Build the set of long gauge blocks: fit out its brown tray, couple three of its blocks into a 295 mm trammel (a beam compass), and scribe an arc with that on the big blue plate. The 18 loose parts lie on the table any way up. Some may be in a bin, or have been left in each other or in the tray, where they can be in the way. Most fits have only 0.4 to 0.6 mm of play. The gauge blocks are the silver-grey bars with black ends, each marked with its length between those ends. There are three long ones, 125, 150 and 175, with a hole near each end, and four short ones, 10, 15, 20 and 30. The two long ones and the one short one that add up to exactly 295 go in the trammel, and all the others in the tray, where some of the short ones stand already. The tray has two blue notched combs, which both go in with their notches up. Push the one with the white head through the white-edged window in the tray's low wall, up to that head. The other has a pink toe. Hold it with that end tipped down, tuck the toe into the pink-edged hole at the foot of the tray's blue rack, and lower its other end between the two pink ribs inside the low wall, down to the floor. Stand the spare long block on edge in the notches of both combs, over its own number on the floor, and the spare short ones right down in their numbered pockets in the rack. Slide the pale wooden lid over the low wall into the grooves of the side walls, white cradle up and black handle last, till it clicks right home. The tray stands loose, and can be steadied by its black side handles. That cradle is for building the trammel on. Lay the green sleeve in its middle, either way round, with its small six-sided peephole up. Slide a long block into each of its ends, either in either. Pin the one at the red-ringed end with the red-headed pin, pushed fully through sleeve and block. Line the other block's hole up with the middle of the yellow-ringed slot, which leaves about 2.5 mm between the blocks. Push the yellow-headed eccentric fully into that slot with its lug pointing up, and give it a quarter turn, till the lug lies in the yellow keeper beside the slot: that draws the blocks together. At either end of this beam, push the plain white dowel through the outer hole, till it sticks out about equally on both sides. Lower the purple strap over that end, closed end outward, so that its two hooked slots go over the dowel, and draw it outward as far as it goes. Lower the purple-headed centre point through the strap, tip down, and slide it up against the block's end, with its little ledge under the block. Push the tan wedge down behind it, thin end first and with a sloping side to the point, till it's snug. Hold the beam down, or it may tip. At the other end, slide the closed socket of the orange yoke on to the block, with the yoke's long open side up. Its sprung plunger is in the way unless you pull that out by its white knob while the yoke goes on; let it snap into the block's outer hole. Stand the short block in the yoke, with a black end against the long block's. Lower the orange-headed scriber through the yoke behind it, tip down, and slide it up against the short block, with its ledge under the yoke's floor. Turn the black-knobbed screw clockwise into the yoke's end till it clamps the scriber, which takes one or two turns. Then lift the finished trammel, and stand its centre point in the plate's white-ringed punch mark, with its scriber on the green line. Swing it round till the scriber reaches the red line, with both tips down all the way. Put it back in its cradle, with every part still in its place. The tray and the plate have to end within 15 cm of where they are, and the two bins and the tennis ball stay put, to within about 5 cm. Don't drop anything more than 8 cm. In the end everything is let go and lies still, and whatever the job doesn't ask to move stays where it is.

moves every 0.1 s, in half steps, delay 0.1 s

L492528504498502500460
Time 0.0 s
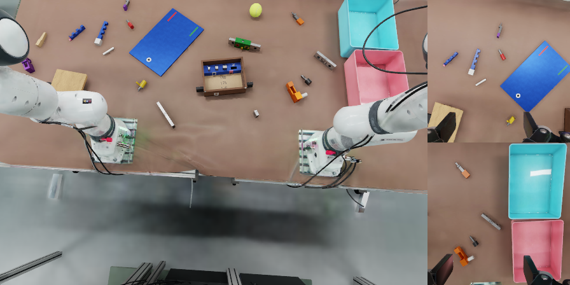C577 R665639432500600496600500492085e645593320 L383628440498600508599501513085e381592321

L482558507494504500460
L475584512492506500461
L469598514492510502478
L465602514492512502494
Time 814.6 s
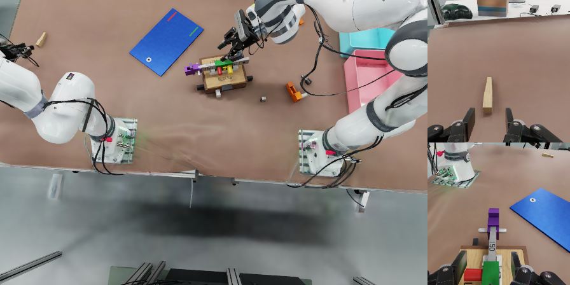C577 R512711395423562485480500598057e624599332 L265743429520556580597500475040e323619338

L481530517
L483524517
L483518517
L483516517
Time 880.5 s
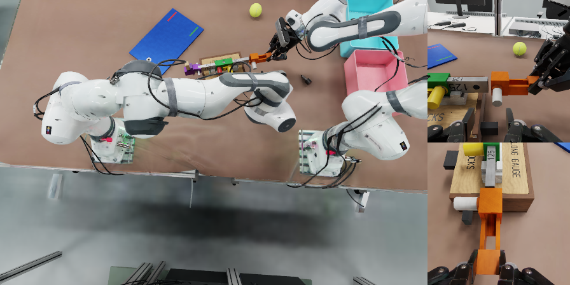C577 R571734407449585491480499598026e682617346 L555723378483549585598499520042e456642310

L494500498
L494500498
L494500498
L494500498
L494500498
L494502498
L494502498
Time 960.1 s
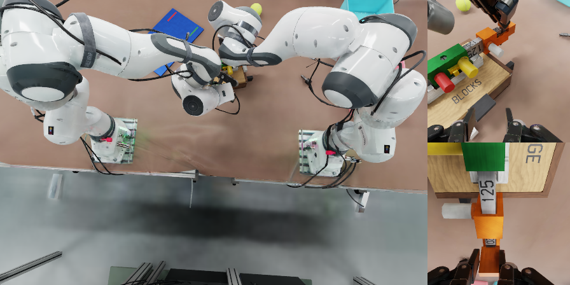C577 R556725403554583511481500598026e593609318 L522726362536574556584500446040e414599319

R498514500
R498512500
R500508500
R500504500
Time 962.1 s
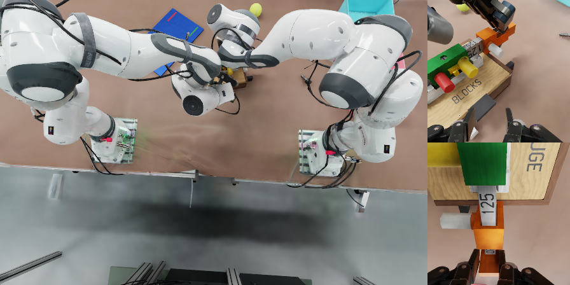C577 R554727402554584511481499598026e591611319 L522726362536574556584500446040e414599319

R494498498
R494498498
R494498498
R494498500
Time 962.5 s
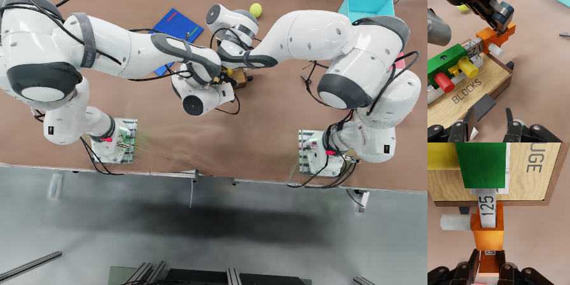C577 R554727402554583511481500598026e591611319 L522726362536574556584500446040e414599319

R494498500
R496498500
R496498500
R496498500
R496498500
R496498500
R496498500500500502523
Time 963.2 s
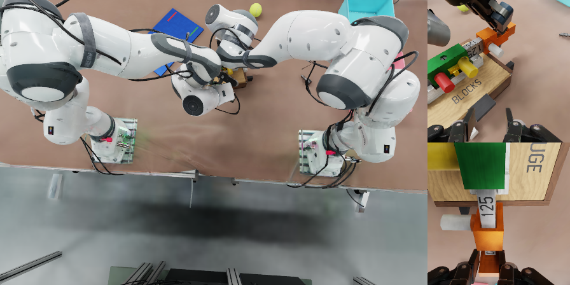C577 R554727402555583511481500598026e590611319 L522726362536574556584500446040e414599319

R496498500500500502523
R496498500500500502523
R504498502500500500514
R516502503
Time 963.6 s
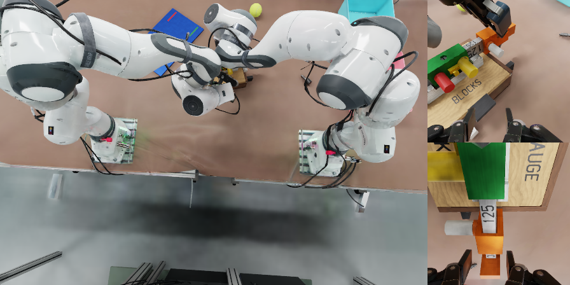C577 R551727402553584511481499598047e590611319 L522726362536574556584500446040e414599319

R522504505
R522504503
R520504501
R516502499
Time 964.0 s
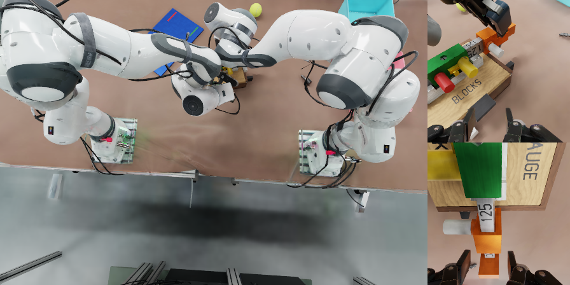C577 R551727402553584510482500598048e590611319 L522726362536574556584500446040e414599319

R508500500
R504496500
R500496502
R500496502
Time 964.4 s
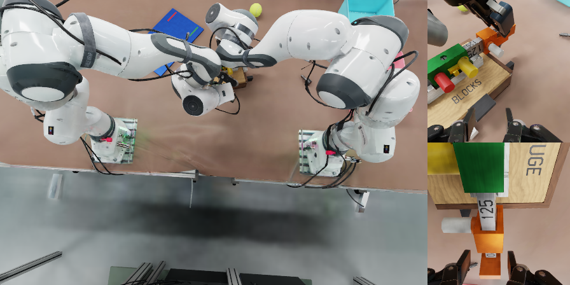C577 R553727402554584509482500598048e590611319 L522726362536574556584500446040e414599319

R500496502
R500496502
R500496502
R500496502
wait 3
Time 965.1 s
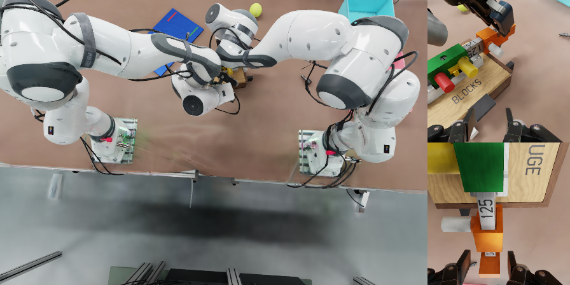C577 R553727402554584510482500598048e591611319 L522726362536574556584500446040e414599319

hold
R502484502 L481500481
R504468502 L462500462
R517446509 L443500445
R529426512 L426496434
R549424515500502502500 L435486452
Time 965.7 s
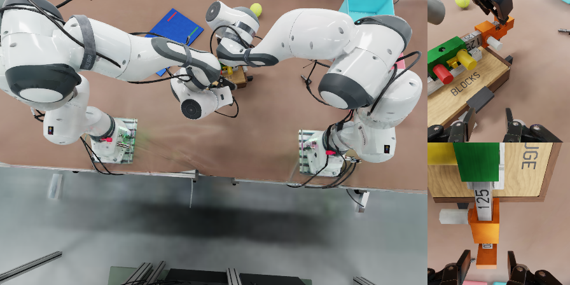C577 R554723404554583511481499598048e592610318 L520728358536575556584500446040e414599318

R567428514500504504500 L450478471
R564448506498504504500 L463476490
R576478489501514514500 L472478502
R581504477505522522500 L476484503
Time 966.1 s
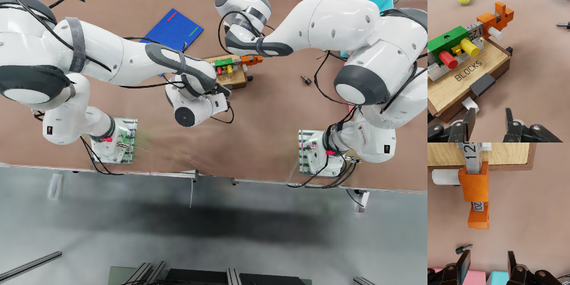C577 R562713408554584511483498598048e600605318 L515728352536575555584500445040e410597317

R561514476505520520500 L476486503
R564526468507526524500 L480486501
R564530464510532529500 L484488501
R548526471510528525500 L492492500
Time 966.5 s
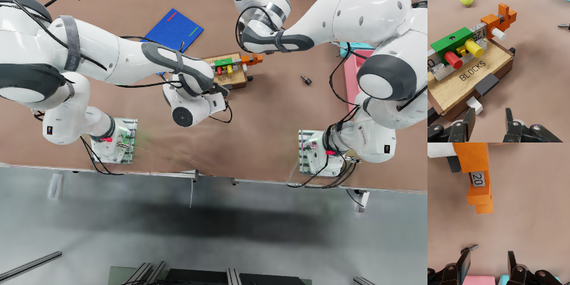C577 R573715407548588508493495600048e610599318 L513727353536574556584500446040e408596317

R558528466510532527500 L498496500
R562528464510536531500
R548522471508530526500 L504504500
R556524469506534530500 L504506500
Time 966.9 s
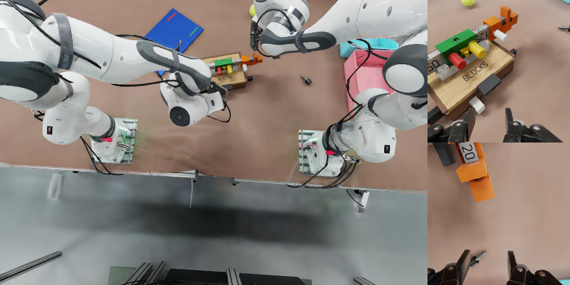C577 R583720404539592506508490599048e622595318 L512725353536574556584500446040e405596318

R560526470506538532500 L504506500
R549520479506532528500 L504506500
R557522477506536528500 L504506500
R561524474504540530500 L504506500
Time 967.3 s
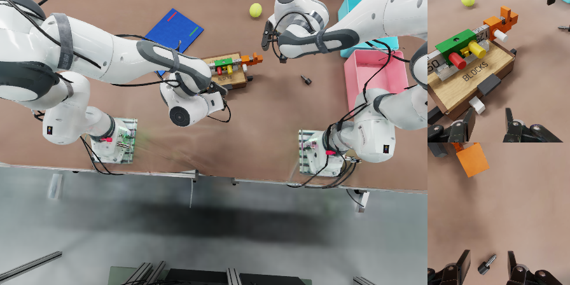C577 R592724400529596502524490597048e634593318 L512725353536574556584500446040e405596318

R547518479504534526500 L504506500
R555520477504536528500e606502490 L504506500
R559522476504540530500e611506485 L504504500
R545516479504534526500 L504504502
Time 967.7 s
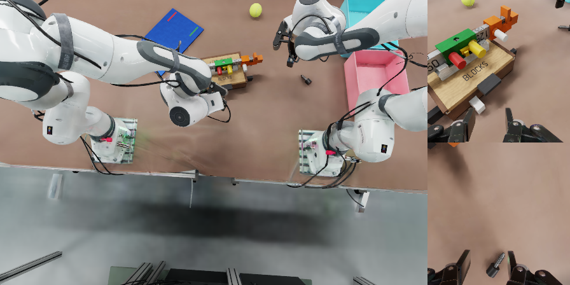C577 R602729398519598499539493592048e645593318 L512726353536574556584500446040e406596318

R551518477500538528500 L506502502
R555518477500542530500 L506500502
R545512485499536524500 L506498502
R553516483499538524500 L506498502
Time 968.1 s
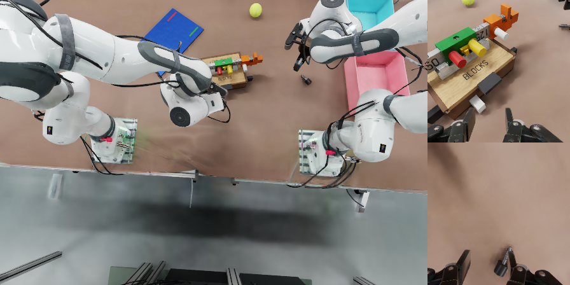C577 R611733394507600496554500584048e657594316 L512726353536574556584500446040e406596317

R559520482498542526500 L506498502
R545514487499536522500
R549516487497538522500
R545514487495536522500
